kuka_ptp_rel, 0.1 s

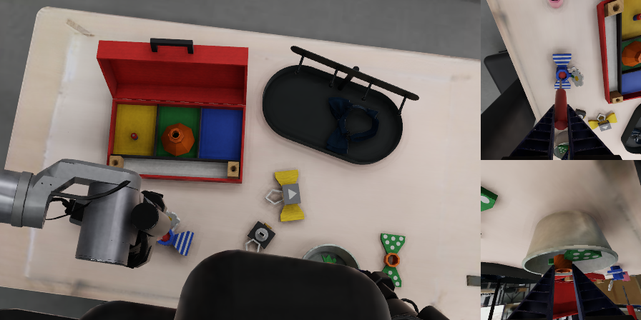R joints 35 -25 12 -111 -57 37 24, 156 -167 60, 39 42 -82, -72 69 1, 27. L joints -54 66 -82 -137 52 72 -81, 181 168 174, -1 -2 -100, 99 -16 -1, 18. Camera 137 10 1222, 18 2 -98, 14 -99 0

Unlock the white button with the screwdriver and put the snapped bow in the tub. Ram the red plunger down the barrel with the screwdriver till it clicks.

R: PTP_REL {A1 -0.22, A2 0.02, A3 0.10, A4 0.46, A5 -0.17, A6 -0.19, A7 -0.24}
R: GRIP(0.0)
L: GRIP(0.0)
